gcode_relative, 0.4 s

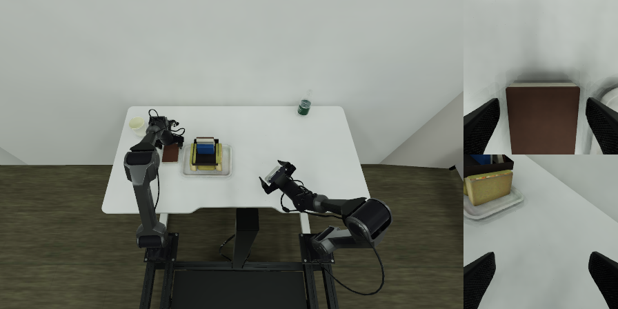R 284 -130 123, 77 40 -50, 60 -73 33, 99. L 456 332 29, 11 0 -99, 4 -100 1, 91. Camera -161 32 1033, 50 0 -87, 1 -100 1

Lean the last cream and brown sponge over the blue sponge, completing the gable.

T1 G91 G1 X0.0 Y0.0 Z0.0 A0.0 B0.0 C0.0 S99.8
T2 G91 G1 X0.4 Y-0.6 Z-9.8 A0.0 B0.0 C0.0 S90.1
